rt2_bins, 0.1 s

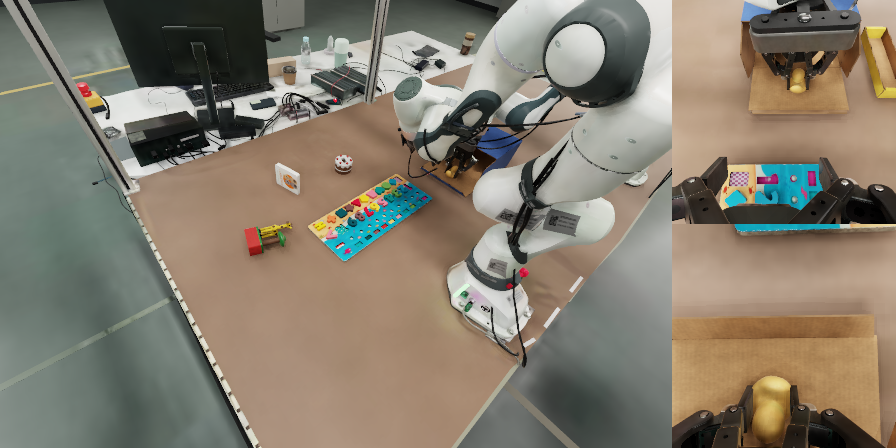R 355 145 19, -2 16 -99, 100 4 -1, 38. L 387 341 152, 1 -58 -82, -100 -3 1, 88. Camera -58 1153 752, 48 -46 -75, -63 -77 8

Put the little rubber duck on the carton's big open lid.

0 128 128 128 128 128 128 237 128 128 128 128 128 128 0
